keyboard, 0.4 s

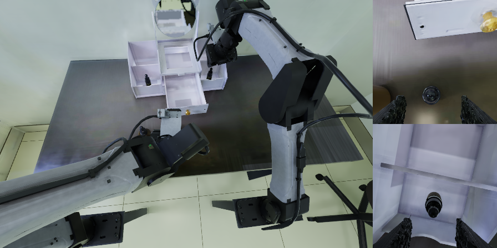R 129 447 501, -12 94 33, 94 1 33, 41. L -30 468 194, 0 74 67, 100 0 0, 50. Camera 568, 4 90 44, 100 -4 0

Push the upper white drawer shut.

R> d1 f1 L> d14 r8 w40 i12 q5 x18
